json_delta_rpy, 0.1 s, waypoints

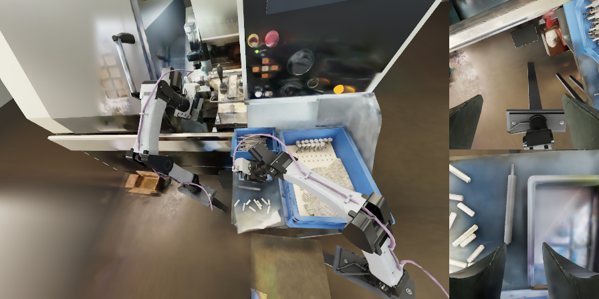R 157 110 111, -19 56 -81, 93 35 2, 40. L 270 445 312, 45 0 -89, 0 -100 0, 87. Camera -51 -5 805, 37 39 -84, 43 -88 -22

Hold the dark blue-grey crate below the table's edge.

{"right": {"position": {"x": 12.3, "y": 7.2, "z": -49.9}, "rotation": {"roll": 0.6, "pitch": -0.9, "yaw": -1.0}, "grip": 0.38}, "left": {"position": {"x": 0.1, "y": 0.0, "z": 0.1}}}
